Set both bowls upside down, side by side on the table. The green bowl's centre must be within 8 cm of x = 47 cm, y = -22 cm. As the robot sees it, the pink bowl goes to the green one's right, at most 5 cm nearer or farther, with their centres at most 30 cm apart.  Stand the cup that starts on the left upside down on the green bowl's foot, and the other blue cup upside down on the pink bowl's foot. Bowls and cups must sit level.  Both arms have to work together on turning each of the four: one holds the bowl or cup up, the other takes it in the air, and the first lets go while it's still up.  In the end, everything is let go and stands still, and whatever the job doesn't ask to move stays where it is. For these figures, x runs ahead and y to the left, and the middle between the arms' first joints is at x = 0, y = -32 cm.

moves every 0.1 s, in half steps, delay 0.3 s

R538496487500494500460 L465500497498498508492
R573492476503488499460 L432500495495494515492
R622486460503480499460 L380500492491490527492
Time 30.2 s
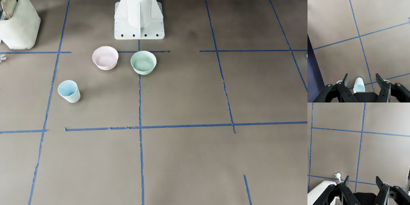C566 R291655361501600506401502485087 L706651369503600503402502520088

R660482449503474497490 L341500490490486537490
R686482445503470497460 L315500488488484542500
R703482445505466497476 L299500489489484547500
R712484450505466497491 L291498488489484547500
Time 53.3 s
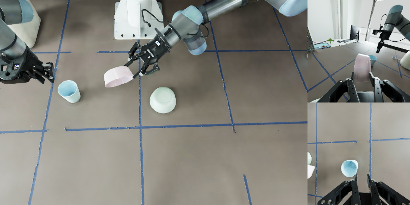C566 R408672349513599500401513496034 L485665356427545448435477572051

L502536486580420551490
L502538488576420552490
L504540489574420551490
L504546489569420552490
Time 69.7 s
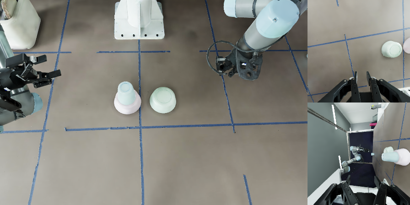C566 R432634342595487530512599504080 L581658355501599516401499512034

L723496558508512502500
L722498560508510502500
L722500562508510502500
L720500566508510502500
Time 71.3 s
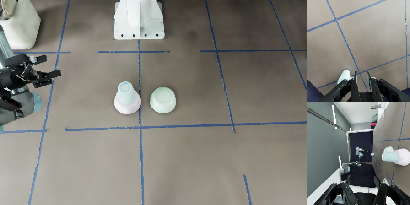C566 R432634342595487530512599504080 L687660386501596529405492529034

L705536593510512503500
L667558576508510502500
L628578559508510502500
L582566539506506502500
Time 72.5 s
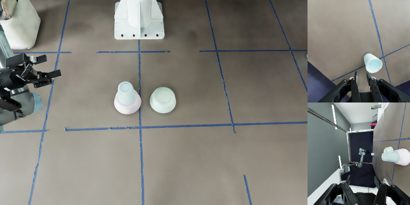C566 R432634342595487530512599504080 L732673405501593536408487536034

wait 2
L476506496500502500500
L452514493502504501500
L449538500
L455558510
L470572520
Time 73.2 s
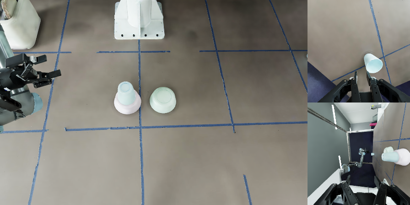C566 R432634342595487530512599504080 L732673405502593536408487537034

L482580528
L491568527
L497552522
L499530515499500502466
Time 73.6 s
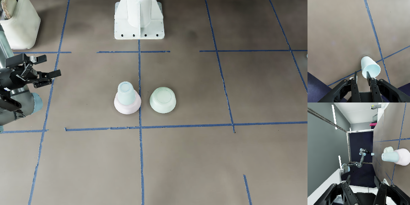C566 R432634342595487530512599504080 L726679405502593537408487538034

L499514508499500502466
L501504503499500502466
L500498500
L500498500500500500476
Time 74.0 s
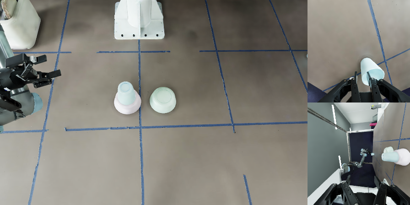C566 R432634342595487530512599504080 L726686408502593537409487538034

L500498500500500500491
hold
hold
L499472497
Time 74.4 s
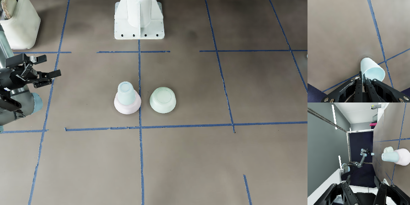C566 R432634342595487530512599504080 L726686408502593537409487538004

L497446497
L471424478494506511496
L446412459491514520496
L412424435484522530496
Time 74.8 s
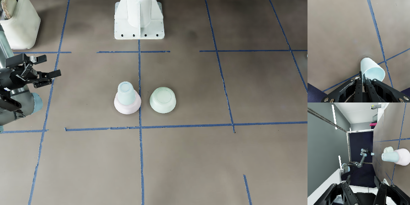C566 R432634342595487530512599504080 L725685408502593537409487538004

L383440413479530539496
L364454401473534544496
L351464394470538547496
L346466393467540548496
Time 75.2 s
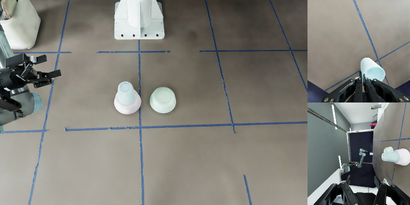C566 R432634342595487530512599504080 L720676404497594534412482543004

L341468395465542550496
L338468398462542546496
L334466402460542546496
L333464405458542545496
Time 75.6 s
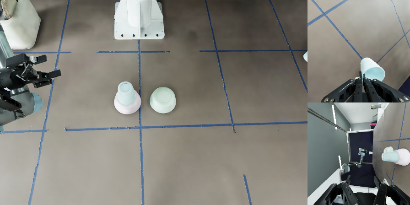C566 R432634342595487530512599504080 L703671391483596524424472558004

L332462409456542544496
L332462415455542542496
L330460421451540541496
L328460427450540538496
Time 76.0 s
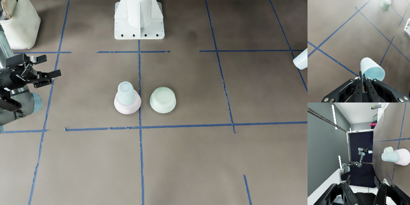C566 R432634342595487530512599504080 L683667378468594512441471575004

L328458433448538538496
L324456438444538536496
L322454440440538535496
L317452442438536534496
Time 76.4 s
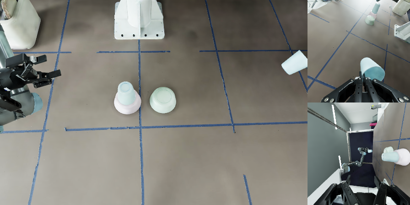C566 R432634342595487530512599504080 L663663368454589500459479589004

L316450446437536532496
L316448450436532529496
L320448453434530529496
L320446458432528526496
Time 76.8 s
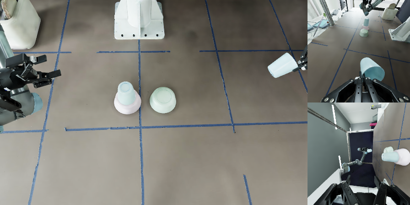C566 R432634342595487530512599504080 L643657360442580487475497597004

L319444462431526524496
L319442468430524521496
L320440472431522519496
L320438477429520519496
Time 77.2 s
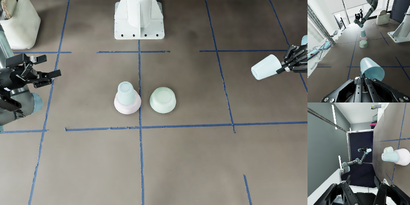C566 R432634342595487530512599504080 L621652353431568475487522597004

L321438481427516516496
R530492504499500504508 L322436486426514514496
R561486505497500510508 L320436490426512514496
R613474510492500516508 L320436496427508512496
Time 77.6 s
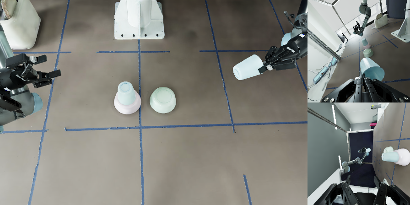C566 R432634342595487530512599504080 L599645349423552464493549587004

R654466513492500525508 L321434500427506510496
R684460516491500529500 L322434505425502509496
R702454518489500532500 L322432509426500507496
R712452521489500532500 L323432514427498505496
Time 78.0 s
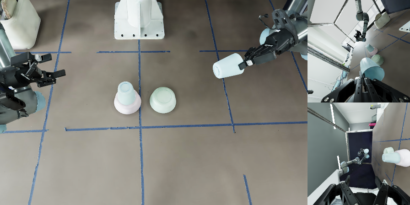C566 R439632343595491530509600503086 L578637348418535455494573568004

R718450521489498534500 L324432518427496505496
R720448522489498534500 L326430523429492504496
R720448522489498534500 L327430526429490504496
R699452521490498530500 L334432530432488503496
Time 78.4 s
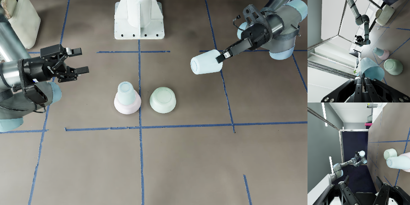C566 R462628344596504529496600499087 L556629348417517447491590543004

R679456519491498527500 L340434532436486502496
R628468515494500519500 L382452525453488502496
R583478510496500511500 L422470519468492500496
R546488507498500508500 L456484511483494501496
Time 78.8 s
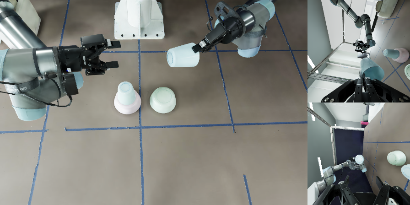C566 R488622346594519529482598495087 L535621351419499442489598514004

R523492506 L479494506492498499496
R513494504 L491498503
R508496502 L495500503
R505496504
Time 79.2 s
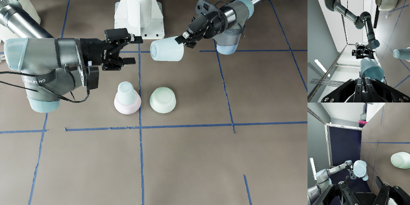C566 R500619347592526529475597493087 L524616353421489440488599498004

hold
hold
hold
hold
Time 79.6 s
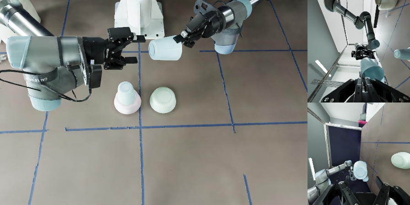C566 R501619348592527529474596493087 L523615354421488440488599496004

hold
R522504497503492499500
R546506496504484499500
R568514503504484499500
R584518515504488501500
R572516517502492501500
